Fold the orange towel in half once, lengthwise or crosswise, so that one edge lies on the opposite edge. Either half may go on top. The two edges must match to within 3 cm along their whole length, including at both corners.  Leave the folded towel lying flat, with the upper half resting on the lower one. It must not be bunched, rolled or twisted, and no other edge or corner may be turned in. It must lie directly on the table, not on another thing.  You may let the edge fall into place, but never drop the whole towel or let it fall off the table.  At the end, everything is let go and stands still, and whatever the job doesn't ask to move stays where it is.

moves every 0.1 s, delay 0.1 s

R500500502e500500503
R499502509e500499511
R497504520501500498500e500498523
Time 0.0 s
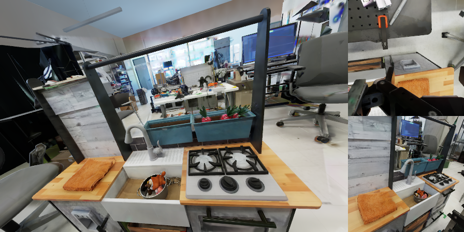C522 R379498277479598494404480521090e409385172

R495508535501501497500e499497539
R493513551502501496500e498498556
R489520564502501495500e497501573
R486529574502501495500e495506586
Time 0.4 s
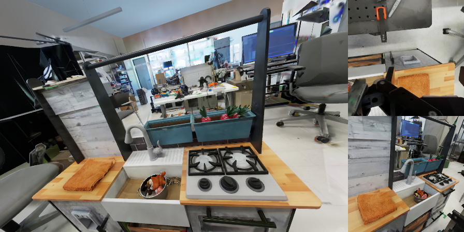C522 R379499284480598496404482521090e409385179

R482539582502501494500e493513597
R480550588502502494500e491523604
R478560592502502494500e488533608
R477570592503502495500e486544608
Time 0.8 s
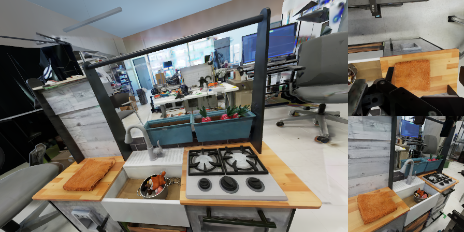C522 R374509304486599499403486522090e407388202

R475579590504502495500e483555605
R474587585504502496500e481565598
R474593578505502496500e480573590
R474595570505501496500e479578580
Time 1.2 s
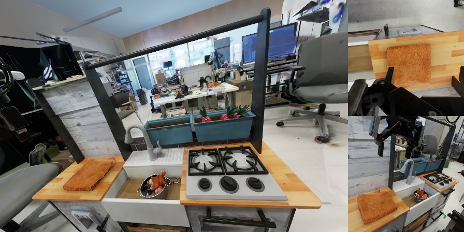C522 R368531326489599502403489522090e404401229

R476595562506501496500e479581569
R477592553506501497500e479581557
R479586544506501497500e480577546
R482577536506501497500e482571536
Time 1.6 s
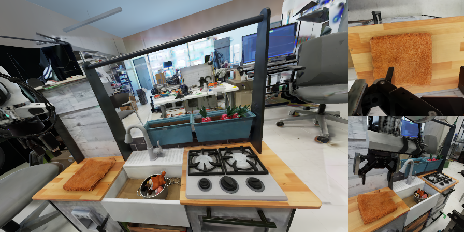C522 R361558340492599506403491522090e399421248

R485565530505500498500e485562527
R488550524505500498500e488550519
R493533521504500498500e491536512
R496516517504501498500e493521506
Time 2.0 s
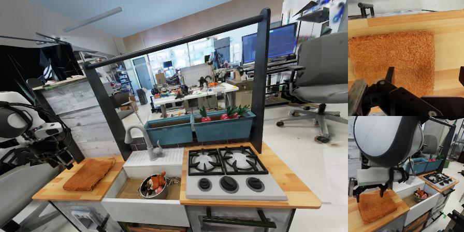C522 R357578345493599508403491522090e395438257

R498505515504501498500
R499499512503501498500
R500498510503500498500
R501498508
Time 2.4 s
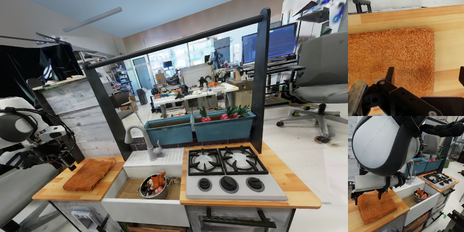C522 R356581347493599509403491522090e395442258

R502499506
R501500505
R500501503
R500501502
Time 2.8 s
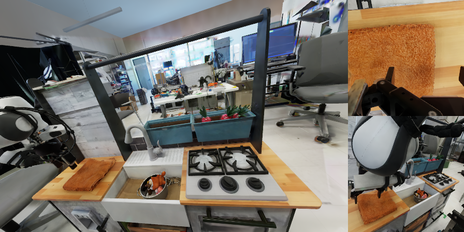C522 R356581348494599511403492522090e394442258

hold
hold
hold
hold
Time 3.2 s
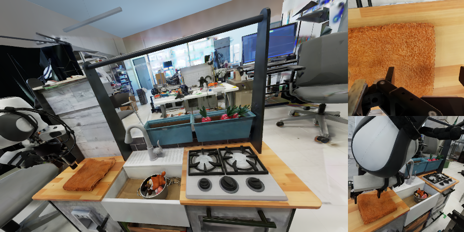C522 R356581349495599512403492522090e394443258

hold
R497511508502500503460
R495522515505500505460
R495523514504500505460
R496528514504499506460
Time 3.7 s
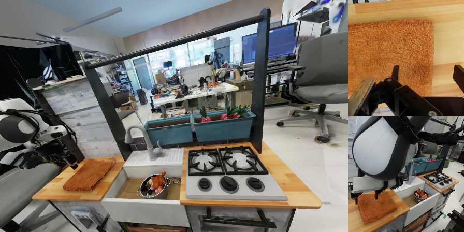C522 R355583351493599514403490522073e394445259

R496527514504499506466
R495523515504498506475
R495519513503498505484
R495516511502498504494
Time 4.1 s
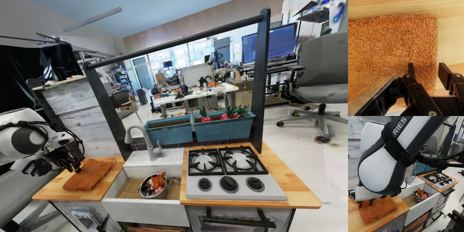C522 R355591354490598518403486522037e394453261

R495513509501498504500
R496511507501498503500
R497510506501499503500
R498507505500499503500
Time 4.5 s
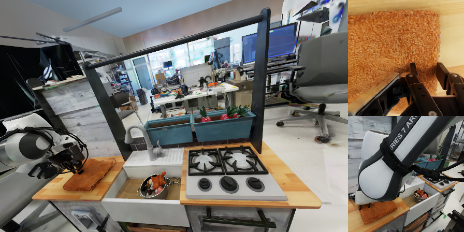C522 R354595355488597520404484521034e394458261

R498507503500499503500
R498507503500499503500
R498506502
R499506502
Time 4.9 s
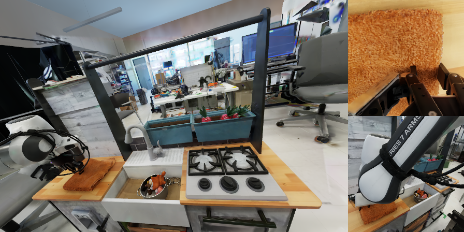C522 R354597356487597520404483521034e395460262

R499505501500498502465
R499504501500498502465
R499504500500498502468
R499504499499498502478
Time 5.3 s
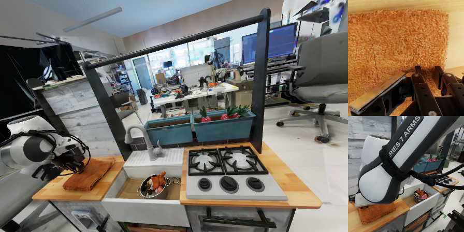C522 R354597357487597521404483521017e395461262

R500505498499498502487
R501504498499499501491
R501503498499500501491
R501502498499500500491
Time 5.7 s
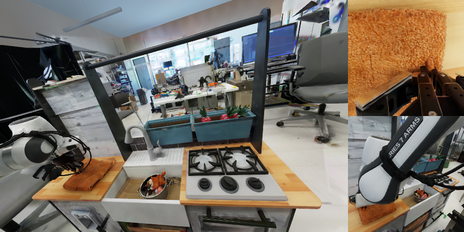C522 R353598357486597521404481520009e395462262

R501501498
R501501498
R501501498
R501501498
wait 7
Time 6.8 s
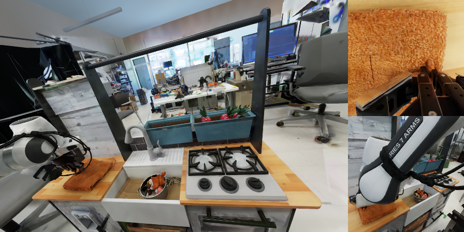C522 R353598357485597521404481520009e396462262

hold
R501494499500500501491
R502487499500500502491
R505476498500500504491
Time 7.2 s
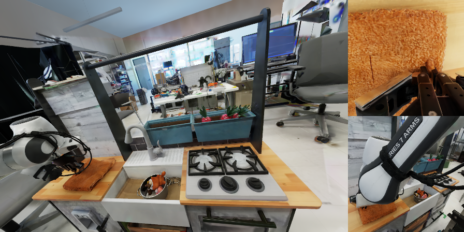C522 R353599357485597520404481520009e396462262

R508465497501500505491
R515454496501500507491
R519445495502499508491
R525441493503499508491
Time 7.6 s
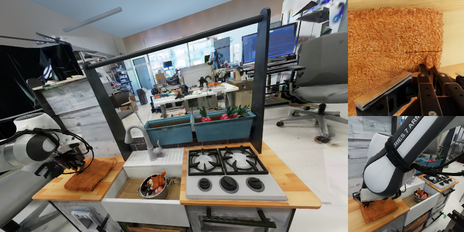C522 R357595356482596519405478521009e401458262

R530441491504499508491
R536449488505500508491
R539456486505500508491
R530466487505500507491
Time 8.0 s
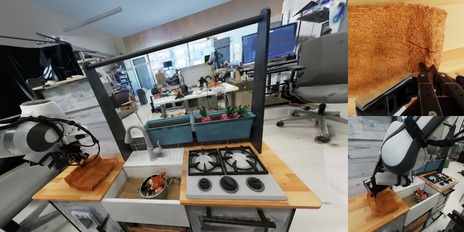C522 R367584355475595520407471521009e414449261

R531476488504499506491
R531483489505499506491
R525486493505500505491
R527494495506500506491
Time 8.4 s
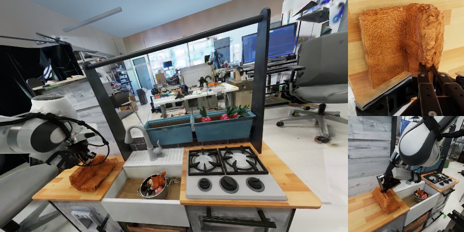C522 R378582351469593520409465520009e426445259

R526500497506500506491
R519501500506500506491
R515505503506500505491
R511506505506500504491
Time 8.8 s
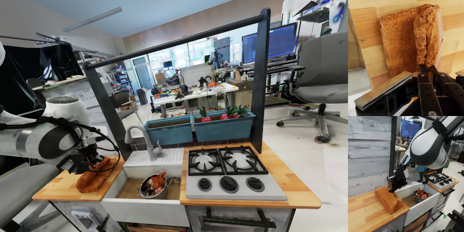C522 R388585348464591520410461520009e436447257

R508508505506500504491
R505508506506500503491
R502505509506500503491
R502501513506501502491
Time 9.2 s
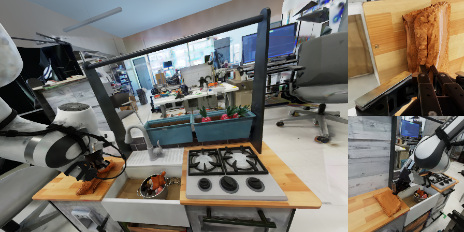C522 R391590345461590520412457520009e442451256

R502498515507500501491
R502498515506500500491
R503500514506500500491
R504502514506500500491
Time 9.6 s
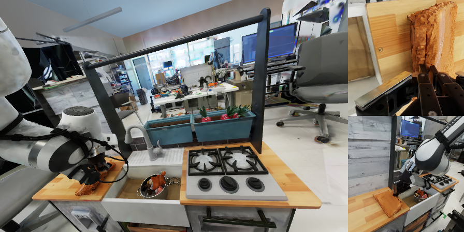C522 R392592345459589520413456520009e444454256

R503501514506500500491
R503500513506500499491
R502499513506500499491
R502498513506500499491
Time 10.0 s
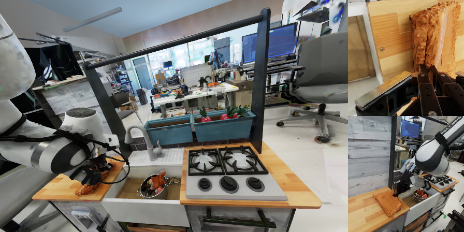C522 R392593345459589521413455520008e444456256

R502498513506500499491
R502498513506501499491
R502498511505501499491
R501499508503501499491
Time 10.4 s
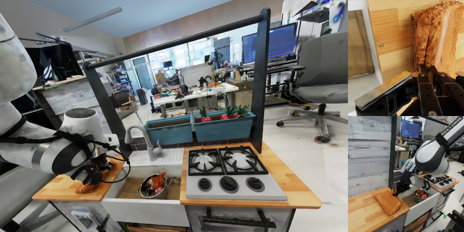C522 R393592347459588523413455518008e445456256

R501499505
R501499503
hold
hold
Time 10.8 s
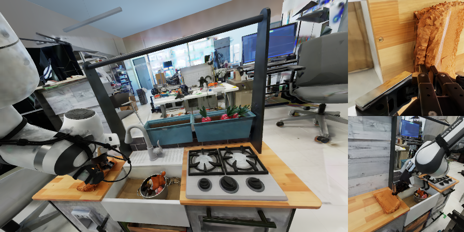C522 R393592349460588526413455517008e445457256

hold
hold
hold
hold
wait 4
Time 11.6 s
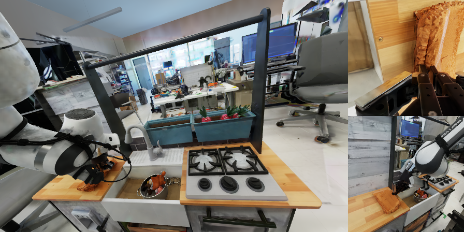C522 R393592349460588526413455518008e445457256

hold
hold
hold
hold
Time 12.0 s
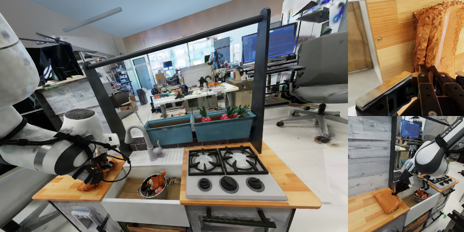C522 R393592349460588526413455518008e445457256

hold
hold
R501499499499500500519
R501499499499500500519
R501499499499500500519
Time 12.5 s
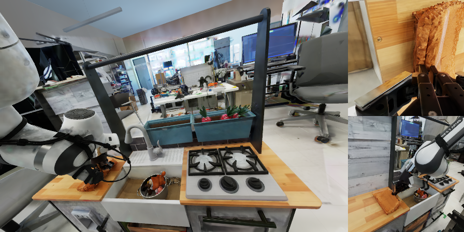C522 R393593349460588526413455518013e445457256

R500498499500500500511
R499497500
R499497500
R499498499
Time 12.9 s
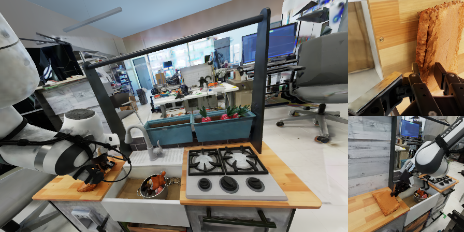C522 R393593349460588525412455518028e445457256

R499499499
R499499498
R499499498
R499500498
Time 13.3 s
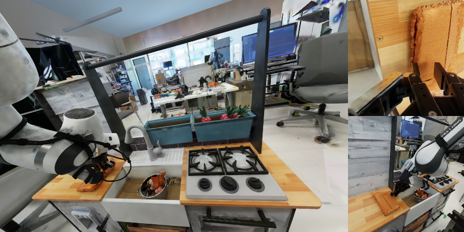C522 R393592349460588526412455518028e444457256

hold
R501489495499500499532
R503478493499500497532
R499461488498500491529
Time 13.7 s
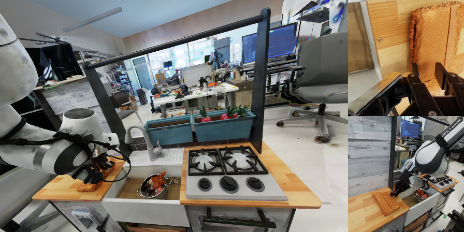C522 R393592348460588525412455518035e443455256

R495448484497500485520
R490444480496500480512
R485444479496500478500
R490459482497500484500
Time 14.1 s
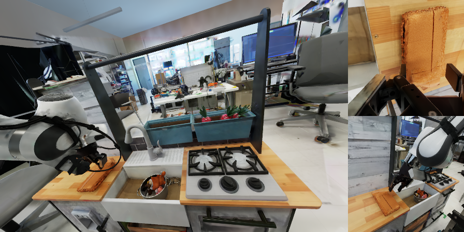C522 R391580346471593523407467519059e435441256

R496476485497501491500
R504492488498501496500
R510504491
R508508493
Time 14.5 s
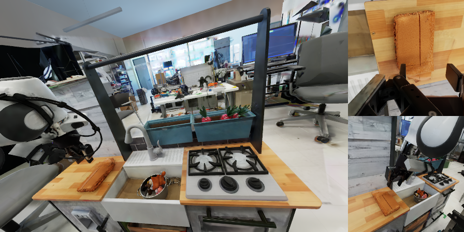C522 R388570343482596522405478520060e422428253

R502507495
R497504498
R496502500
R496502502
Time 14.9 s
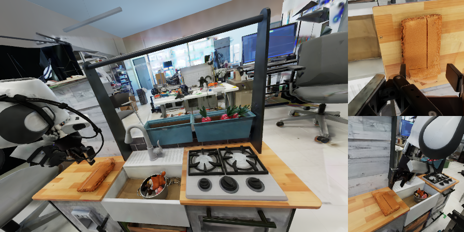C522 R390571341483596521405479521060e422427253

R496501502
R497501502
R497502502
R499502502
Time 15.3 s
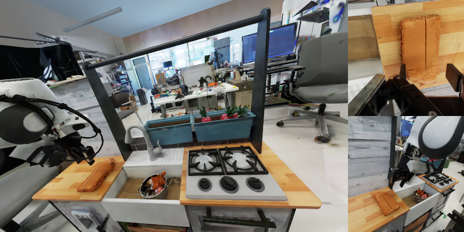C522 R389571341482596521405478520060e422427253

R499502502
R500501502
R500501503
R500500503
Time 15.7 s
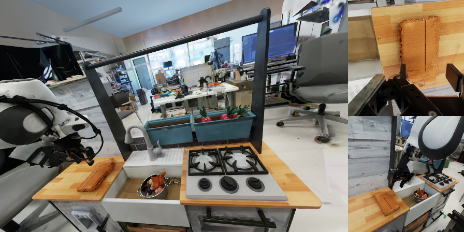C522 R389572341482596521404478520060e422428253

R500500503
hold
hold
hold
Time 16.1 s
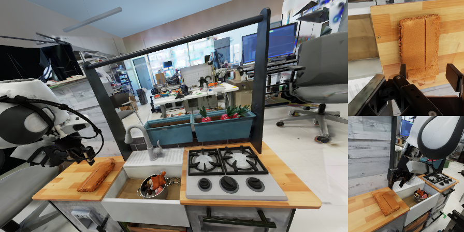C522 R389572342482596521404478520060e422428253

hold
hold
hold
hold
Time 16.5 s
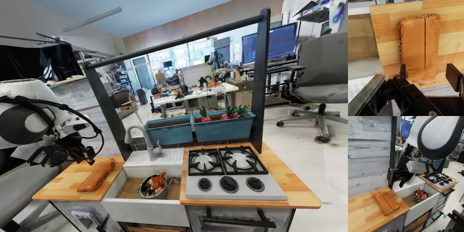C522 R389572342482596521405478520060e422428253

hold
hold
hold
hold
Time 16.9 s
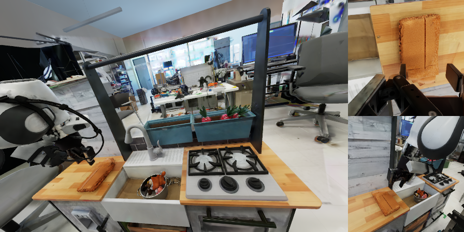C522 R389572342482596521405478520060e422428253

hold
hold
hold
hold
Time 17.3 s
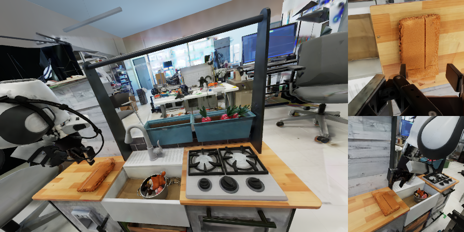C522 R389572342482596521405478520060e422428253

done
